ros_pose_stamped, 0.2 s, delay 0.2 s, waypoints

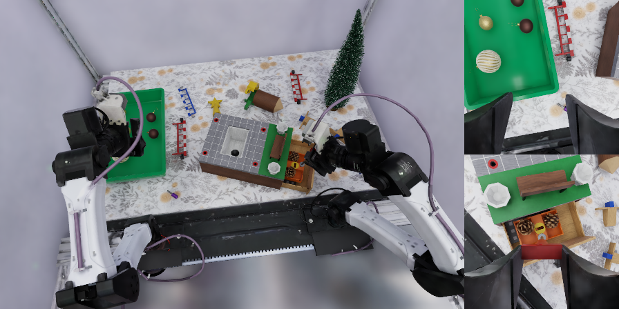R 149 -207 207, 59 51 -63, 76 -61 22, 42. L 233 303 250, 73 -14 -66, -18 -98 1, 63. Camera -167 44 881, 46 -3 -89, -11 -99 -2
right_pose: {position: {x: 0.1492, y: -0.2070, z: 0.2068}, orientation: {x: -0.792, y: -0.433, z: -0.421, w: 0.089}}
right_gripper: {position: 0.0421}
left_pose: {position: {x: 0.2330, y: 0.3034, z: 0.2502}, orientation: {x: 0.908, y: -0.079, z: 0.408, w: 0.043}}
left_gripper: {position: 0.0634}

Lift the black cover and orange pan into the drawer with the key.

right_pose: {position: {x: 0.1662, y: -0.2259, z: 0.2068}, orientation: {x: -0.884, y: -0.204, z: -0.418, w: 0.039}}
right_gripper: {position: 0.0000}
left_pose: {position: {x: 0.2329, y: 0.3029, z: 0.2502}, orientation: {x: 0.908, y: -0.084, z: 0.409, w: 0.043}}
left_gripper: {position: 0.0641}
